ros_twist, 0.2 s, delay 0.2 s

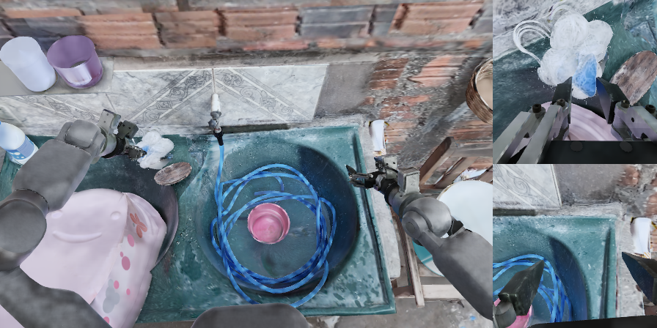R 545 -338 143, 79 21 -58, 25 -97 -2, 88. L 640 331 89, 39 -20 -90, -47 -88 0, 28. Camera 56 -2 1124, 45 0 -89, -3 -100 -2

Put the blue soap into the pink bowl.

right_twist: {linear: {x: 0.000, y: 0.000, z: 0.000}, angular: {x: 0.00, y: 0.00, z: 0.00}}
right_gripper: {position: 0.088}
left_twist: {linear: {x: -0.159, y: -0.204, z: 0.002}, angular: {x: -0.03, y: -0.03, z: -0.29}}
left_gripper: {position: 0.021}
